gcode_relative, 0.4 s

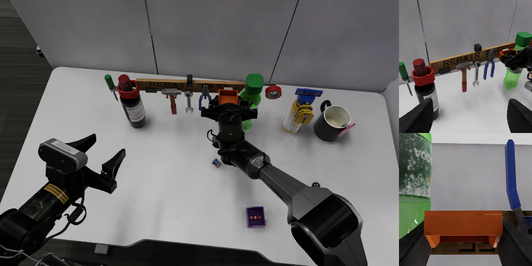R 487 -28 194, 87 6 -49, -7 100 1, 53. L 244 217 342, 88 -33 -34, -35 -94 0, 68. Camera -4 -7 938, 46 5 -89, 12 -99 0

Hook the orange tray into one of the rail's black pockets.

T1 G91 G1 X-0.1 Y-0.7 Z-0.3 A0.0 B0.0 C0.0 S42.4
T2 G91 G1 X0.0 Y0.0 Z0.0 A0.0 B0.0 C0.0 S68.4
